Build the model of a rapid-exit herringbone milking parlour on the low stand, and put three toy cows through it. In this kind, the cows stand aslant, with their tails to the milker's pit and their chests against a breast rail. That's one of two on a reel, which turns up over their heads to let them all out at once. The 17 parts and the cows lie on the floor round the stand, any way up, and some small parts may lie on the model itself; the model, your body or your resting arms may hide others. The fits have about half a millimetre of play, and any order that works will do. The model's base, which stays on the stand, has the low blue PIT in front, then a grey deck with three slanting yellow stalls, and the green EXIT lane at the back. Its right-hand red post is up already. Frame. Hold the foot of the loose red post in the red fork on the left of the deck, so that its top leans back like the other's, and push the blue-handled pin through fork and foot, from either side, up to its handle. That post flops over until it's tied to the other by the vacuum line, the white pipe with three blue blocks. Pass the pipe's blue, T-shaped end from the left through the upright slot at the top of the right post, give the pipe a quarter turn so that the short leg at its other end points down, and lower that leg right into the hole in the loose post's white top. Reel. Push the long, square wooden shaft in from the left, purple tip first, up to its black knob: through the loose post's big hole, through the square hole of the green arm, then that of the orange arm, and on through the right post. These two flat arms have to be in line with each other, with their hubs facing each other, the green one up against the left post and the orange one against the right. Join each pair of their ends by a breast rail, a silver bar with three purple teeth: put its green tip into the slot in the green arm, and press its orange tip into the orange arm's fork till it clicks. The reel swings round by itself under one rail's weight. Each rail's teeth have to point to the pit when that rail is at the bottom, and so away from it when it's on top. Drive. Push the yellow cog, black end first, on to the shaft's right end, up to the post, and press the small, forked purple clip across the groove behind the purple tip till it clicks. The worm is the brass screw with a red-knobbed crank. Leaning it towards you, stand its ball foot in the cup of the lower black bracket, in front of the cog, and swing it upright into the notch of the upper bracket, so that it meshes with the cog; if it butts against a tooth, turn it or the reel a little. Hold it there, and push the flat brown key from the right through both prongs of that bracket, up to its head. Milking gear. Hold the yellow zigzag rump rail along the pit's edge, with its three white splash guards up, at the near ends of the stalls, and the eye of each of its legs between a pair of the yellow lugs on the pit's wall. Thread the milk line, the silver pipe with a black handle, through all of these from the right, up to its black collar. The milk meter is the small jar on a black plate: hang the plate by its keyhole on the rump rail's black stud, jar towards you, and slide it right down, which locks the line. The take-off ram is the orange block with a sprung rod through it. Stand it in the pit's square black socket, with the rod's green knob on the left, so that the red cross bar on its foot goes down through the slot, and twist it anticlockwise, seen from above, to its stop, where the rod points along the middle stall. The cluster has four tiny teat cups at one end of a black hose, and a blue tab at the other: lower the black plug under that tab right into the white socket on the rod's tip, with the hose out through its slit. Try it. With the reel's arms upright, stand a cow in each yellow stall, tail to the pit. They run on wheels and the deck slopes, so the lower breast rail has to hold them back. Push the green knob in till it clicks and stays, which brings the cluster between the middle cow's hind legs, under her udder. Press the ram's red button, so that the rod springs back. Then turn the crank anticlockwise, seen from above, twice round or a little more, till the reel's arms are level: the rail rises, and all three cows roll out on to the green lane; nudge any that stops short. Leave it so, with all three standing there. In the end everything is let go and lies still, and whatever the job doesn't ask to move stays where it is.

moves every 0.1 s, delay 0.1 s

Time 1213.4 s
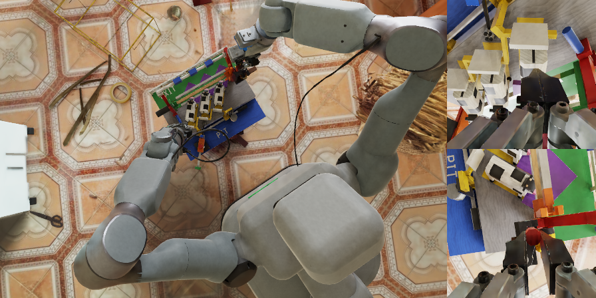C587 R510756337470594486459501591012e596635309 L463778290514590541401509513000e442636206

L496494465499500497500
L496499465499500497500
L497503465498500496500
L502504466498500496500
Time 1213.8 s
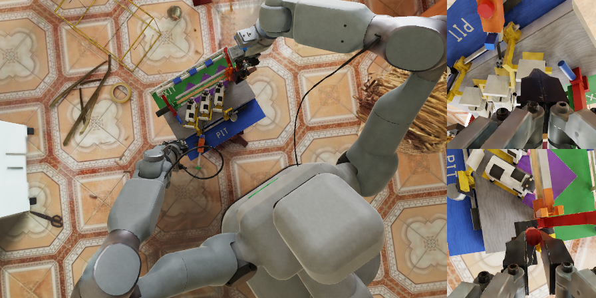C587 R510756337470594486459501591012e596635309 L461776276518590539402514513000e441634193

L506504466499499496500e497503472
L512505467499499496500e497504474
L515507468499500496500
L515512470499500496500
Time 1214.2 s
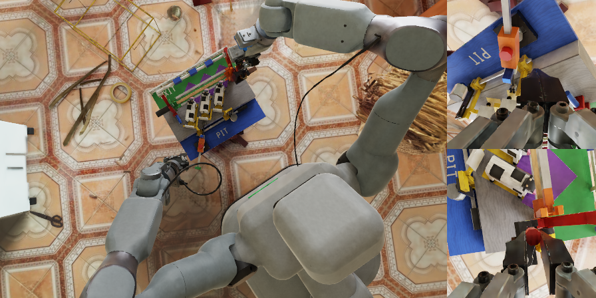C587 R510756337470594486459501591012e596635309 L463778264522590537403519512000e440635183

L514516471498500496500
L513519472498500497500
L511520474498500497500
L508513482
